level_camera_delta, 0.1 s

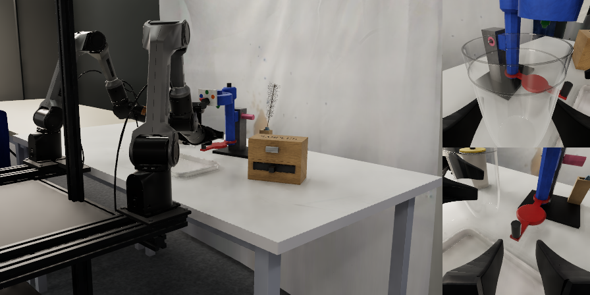R -61 267 1400, 17 40 90, 98 -2 -18, 40. L -128 247 1562, 96 28 -4, -5 2 -100, 85. Camera 349, 0 20 98, 100 0 0

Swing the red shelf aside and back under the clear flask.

R497501503500499500501 L509500497499500496460
